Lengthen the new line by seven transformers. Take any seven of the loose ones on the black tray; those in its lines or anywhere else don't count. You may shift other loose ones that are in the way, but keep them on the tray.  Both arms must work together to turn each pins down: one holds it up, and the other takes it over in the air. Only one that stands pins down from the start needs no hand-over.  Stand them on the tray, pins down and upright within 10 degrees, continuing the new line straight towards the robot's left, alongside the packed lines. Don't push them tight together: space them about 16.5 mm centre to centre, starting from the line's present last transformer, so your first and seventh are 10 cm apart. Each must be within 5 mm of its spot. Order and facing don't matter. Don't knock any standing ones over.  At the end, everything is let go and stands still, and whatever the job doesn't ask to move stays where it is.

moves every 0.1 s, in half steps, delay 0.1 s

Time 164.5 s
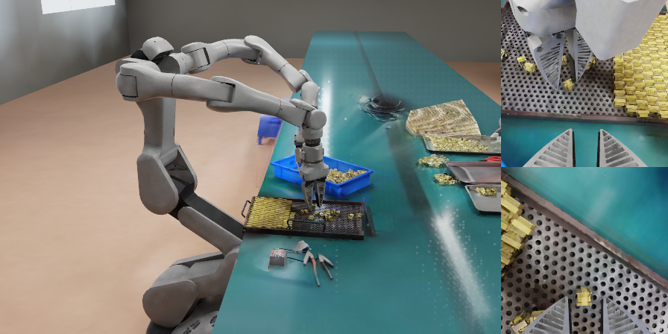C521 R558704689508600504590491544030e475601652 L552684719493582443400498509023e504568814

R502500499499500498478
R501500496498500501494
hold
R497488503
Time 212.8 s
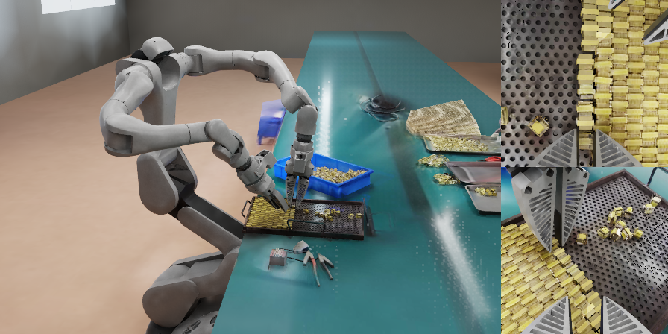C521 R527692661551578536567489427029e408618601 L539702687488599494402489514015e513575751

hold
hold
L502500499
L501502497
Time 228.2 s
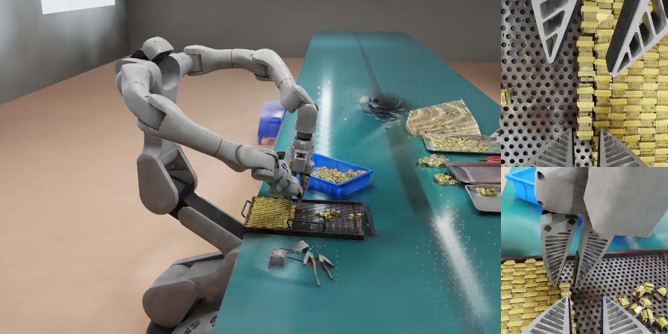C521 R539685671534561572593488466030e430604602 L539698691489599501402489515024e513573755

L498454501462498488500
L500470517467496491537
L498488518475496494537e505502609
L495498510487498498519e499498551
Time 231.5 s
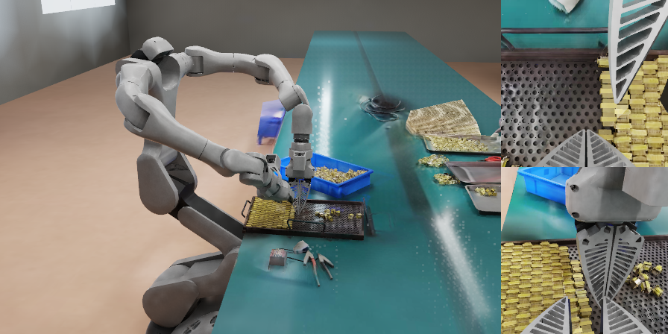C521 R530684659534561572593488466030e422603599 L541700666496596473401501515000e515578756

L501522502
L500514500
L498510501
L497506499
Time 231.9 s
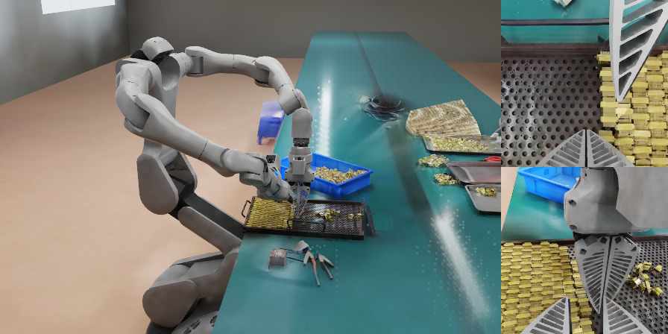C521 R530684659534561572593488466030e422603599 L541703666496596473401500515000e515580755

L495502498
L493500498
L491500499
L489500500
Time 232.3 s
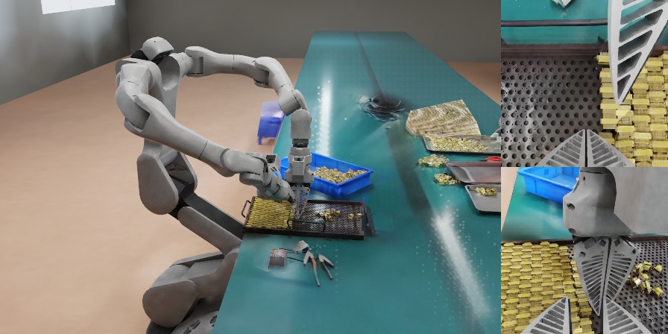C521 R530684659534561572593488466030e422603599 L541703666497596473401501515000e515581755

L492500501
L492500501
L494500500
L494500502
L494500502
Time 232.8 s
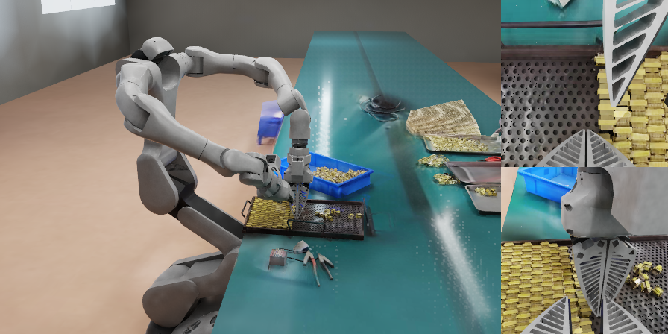C521 R530684659534561572593488466030e422603599 L540703666497596473401501515000e515581755

L499500503
L503500503
L505490502
L507478502
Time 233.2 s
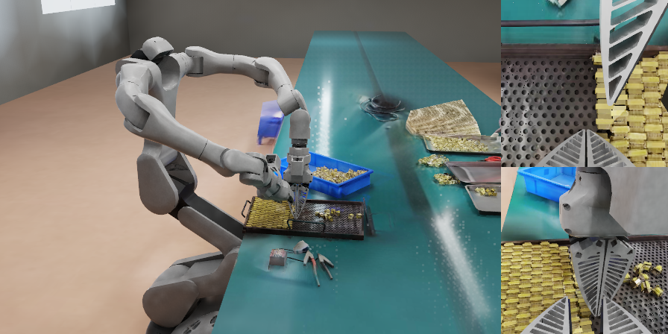C521 R530684659534561572593488466030e422603599 L540703666496596473401500515000e515580756

L504462524
L499450545
L500452583504498499540
L499456609504498501540
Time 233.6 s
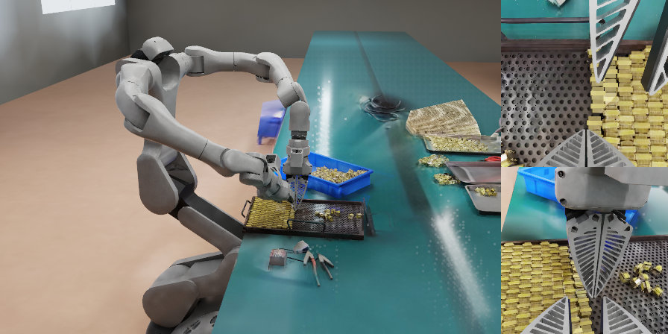C521 R530684659534561572593488466030e422603599 L539695675496596474401500515013e516576764

L502468593504500499540
L503480567502500499525
L501490533502500499515
L504494511500498500505
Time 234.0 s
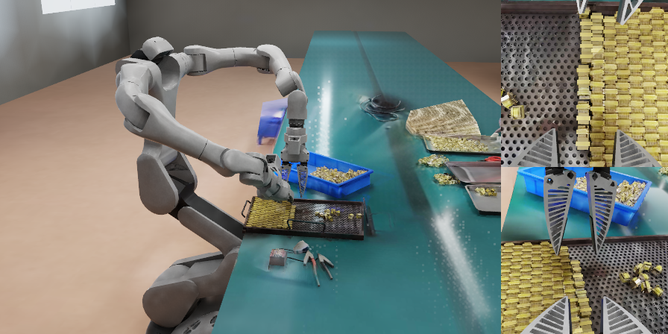C521 R530684659534561572593488466030e422603599 L538691689496597476401500515059e517571776

hold
hold
hold
hold
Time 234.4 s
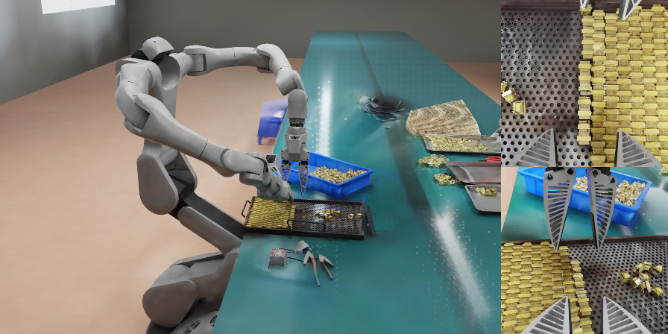C521 R530684659534561572593488466030e422603599 L539691689496597476401500514059e517571777

hold
hold
hold
hold
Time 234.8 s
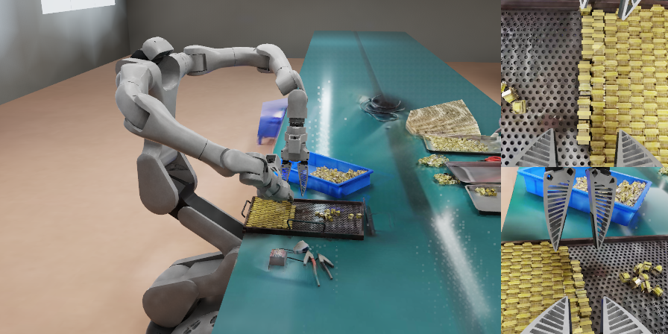C521 R530684659534561572593488466030e422603599 L538691689496597476401500514059e517571778

hold
hold
hold
hold
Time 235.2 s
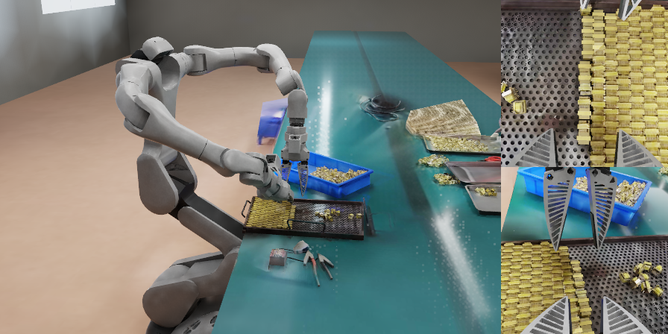C521 R530684659534561572593488466030e422603599 L539691689496597476401500514059e517571778

hold
hold
hold
hold
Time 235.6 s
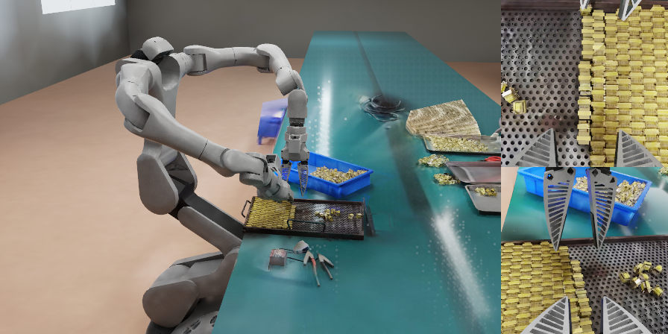C521 R530684659534561572593488466030e422603599 L539691689496597476401500514059e517571778

done
